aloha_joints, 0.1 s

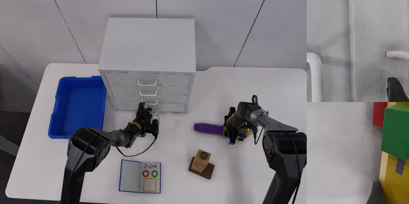R joints 1 120 -68 7 41 95, 366 -278 28, 1 12 -99, -99 15 0, 44. L joints -29 129 -55 -4 -37 78, 443 68 57, 75 -38 -54, -58 1 -82, 24. Camera 1 7 1014, 46 4 -89, 2 -100 -4
[-0.512, 2.249, -0.964, -0.075, -0.649, 1.362, 0.24, 0.017, 2.089, -1.194, 0.114, 0.714, 1.651, 0.44]

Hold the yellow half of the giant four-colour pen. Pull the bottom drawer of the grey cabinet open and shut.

[-0.507, 2.240, -0.957, -0.073, -0.657, 1.380, 0.25, 0.017, 2.089, -1.194, 0.114, 0.714, 1.651, 0.00]
